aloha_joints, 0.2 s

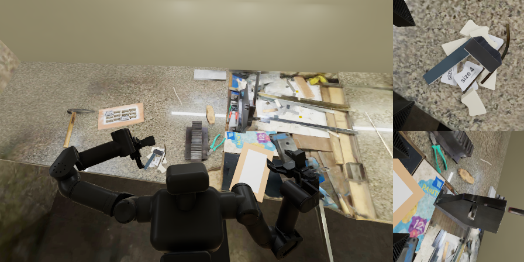R joints 25 -24 -74 -151 -5 71 88, 272 -448 262, 76 29 -57, 38 -92 3, 103. L joints 67 111 65 -133 55 77 -32, 336 301 83, 0 0 -100, -94 -34 0, 103. Camera -127 -50 1289, 48 0 -88, -3 -100 -2
[1.174, 1.934, 1.137, -2.323, 0.964, 1.346, -0.561, 1.00, 0.433, -0.416, -1.290, -2.630, -0.090, 1.231, 1.542, 1.00]

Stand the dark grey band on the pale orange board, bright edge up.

[1.174, 1.937, 1.134, -2.323, 0.962, 1.346, -0.560, 1.00, 0.433, -0.416, -1.290, -2.630, -0.090, 1.231, 1.542, 1.00]
